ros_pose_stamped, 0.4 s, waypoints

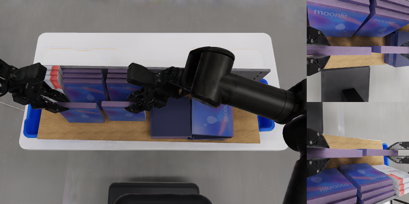R 383 89 271, -7 65 -76, 99 -1 -10, 18. L 381 314 265, -11 -50 -86, -99 0 12, 18. Camera 165 3 1002, 30 1 -95, 2 -100 0
right_pose: {position: {x: 0.3834, y: 0.0895, z: 0.2708}, orientation: {x: -0.678, y: -0.648, z: -0.210, w: 0.275}}
right_gripper: {position: 0.0182}
left_pose: {position: {x: 0.3808, y: 0.3144, z: 0.2651}, orientation: {x: 0.691, y: -0.672, z: 0.142, w: 0.225}}
left_gripper: {position: 0.0183}

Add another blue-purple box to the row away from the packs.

right_pose: {position: {x: 0.3991, y: 0.0894, z: 0.2623}, orientation: {x: -0.679, y: -0.649, z: -0.210, w: 0.273}}
right_gripper: {position: 0.0000}
left_pose: {position: {x: 0.3961, y: 0.3142, z: 0.2563}, orientation: {x: 0.691, y: -0.672, z: 0.142, w: 0.224}}
left_gripper: {position: 0.0000}
